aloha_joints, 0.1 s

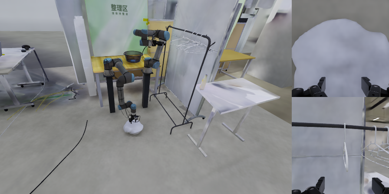R joints 207 -112 107 5 -51 0, -280 -417 1223, -21 -98 1, -98 21 0, 87. L joints 284 11 72 -173 -90 180, -517 42 154, 0 1 -100, -24 97 0, 69. Camera -1921 381 1577, 78 -28 -55, -30 -95 6
[4.952, 0.191, 1.260, -3.019, -1.573, 3.145, 0.79, 3.609, -1.946, 1.862, 0.094, -0.890, -0.001, 1.00]

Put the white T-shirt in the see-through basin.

[4.952, 0.239, 1.200, -3.005, -1.573, 3.145, 0.79, 3.609, -1.946, 1.862, 0.094, -0.890, -0.001, 1.00]
